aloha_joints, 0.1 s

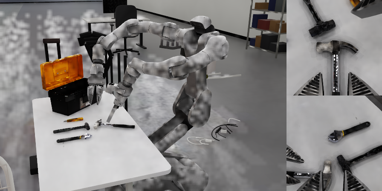R joints 23 -71 -121 -102 66 -32 32, 328 -208 141, 33 50 -80, 84 -55 0, 36. L joints 7 20 93 -94 -126 40 55, 268 -121 58, 35 -25 -90, -58 -81 0, 44. Base. Camera 914 1468 824, -45 -82 -34, -88 48 0
[0.114, 0.341, 1.623, -1.633, -2.201, 0.701, 0.967, 0.37, 0.400, -1.240, -2.114, -1.776, 1.159, -0.552, 0.558, 0.30, 0.000, 0.000, 0.000]

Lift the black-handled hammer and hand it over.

[0.114, 0.339, 1.626, -1.631, -2.198, 0.700, 0.962, 0.38, 0.403, -1.221, -2.117, -1.742, 1.130, -0.532, 0.617, 0.30, 0.000, 0.000, 0.000]
